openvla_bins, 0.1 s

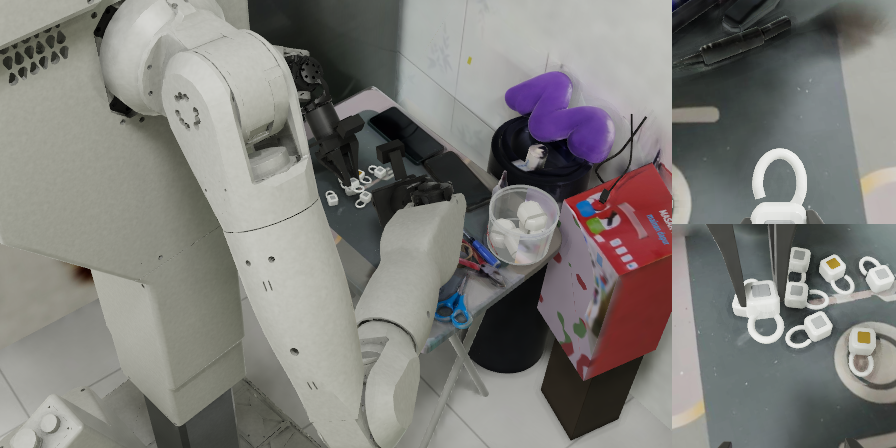R 87 -46 1742, -34 -10 94, 90 -33 29, 38. L 28 -84 1828, 43 90 7, -81 42 -42, 18. Base. Head 0 63. Camera 1381, 0 -68 -74

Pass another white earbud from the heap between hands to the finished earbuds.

125 130 129 129 128 128 111 129 133 128 126 135 134 40 128 128 128 128 128
